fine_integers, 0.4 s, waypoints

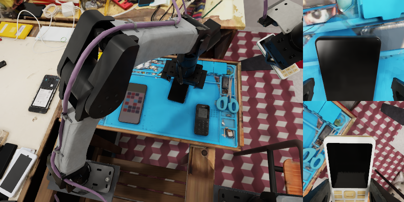R 356 -236 213, 32 -7 -95, 54 -80 24, 43. L 356 -18 29, 5 1 -100, -17 -99 -2, 89. Camera 51 -2 560, 37 14 -92, 17 -98 -8
35635,-23566,21340,28064,9020,4307,4335,35641,-1801,2900,-31181,2638,-734,8874

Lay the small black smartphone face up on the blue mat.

35641,-23566,21342,28046,9038,4314,3038,35542,-1678,2312,-31243,2553,-654,8960
